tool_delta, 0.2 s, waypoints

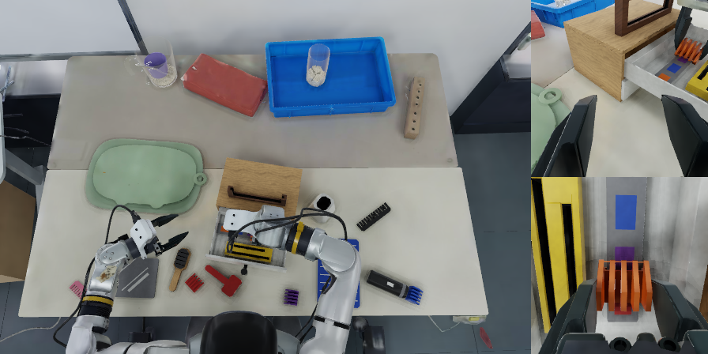R -26 1010 231, -16 99 4, 17 -1 99, 36. L -213 962 241, 82 25 52, 54 -1 -84, 45. Camera 1085, -1 94 35, 100 1 0

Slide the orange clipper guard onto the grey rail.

R502499487501500500514 L500500500500500500501
